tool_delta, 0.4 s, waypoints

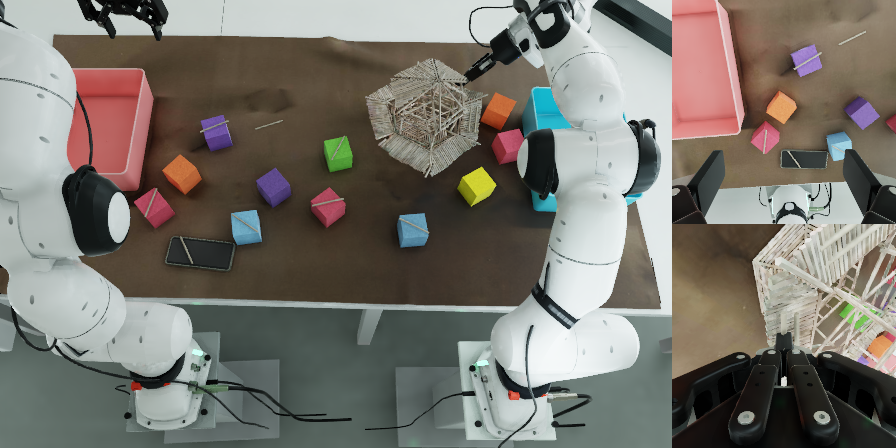R 328 1054 849, -65 74 -17, -43 -54 -72, 3. L -384 765 723, 1 100 -4, 100 -2 -8, 88. Camera 1197, 1 92 39, 100 -1 0

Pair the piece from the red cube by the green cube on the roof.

R487510504498498498497
